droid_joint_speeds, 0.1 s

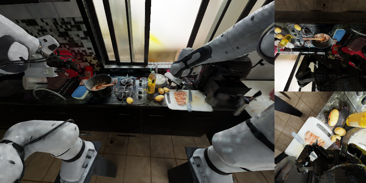R joints 4 7 9 -134 -2 143 60, 509 -270 140, 3 1 -100, 74 67 3, 76. L joints 0 -64 11 -160 6 127 1, 353 445 414, 51 -1 -86, -3 100 -3, 87. Camera -107 -5 717, 70 7 -71, 6 -100 -4

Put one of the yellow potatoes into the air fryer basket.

[0.26, 0.28, 0.09, 0.12, -0.15, 0.08, 0.74, 0.13, 0.00, 0.00, 0.00, 0.00, 0.00, 0.00, 0.00, 0.00]
